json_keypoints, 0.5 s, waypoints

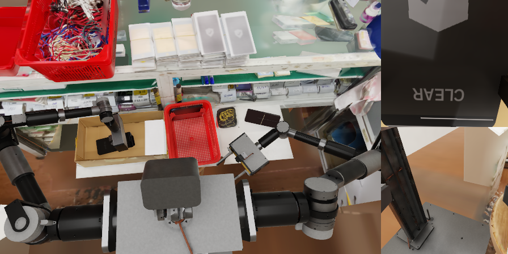R 171 -182 173, -50 82 -27, 86 50 -9, 81. L 386 271 16, 0 0 -100, 98 21 0, 71. Camera -33 -34 1250, 36 -2 -93, -7 -100 -1
{"right": {"points": [230.9, -280.8, 205.4, 127.1, -207.6, 177.1, 214.3, -157.2, 168.1]}, "left": {"points": [385.9, 270.8, 135.5, 430.6, 280.6, 15.7, 342.1, 261.7, 15.3]}}

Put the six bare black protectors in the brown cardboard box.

{"right": {"points": [231.0, -280.8, 205.4, 126.8, -207.8, 177.1, 214.8, -157.0, 168.0]}, "left": {"points": [385.9, 270.8, 135.5, 436.2, 281.8, 15.7, 336.5, 260.5, 15.3]}}
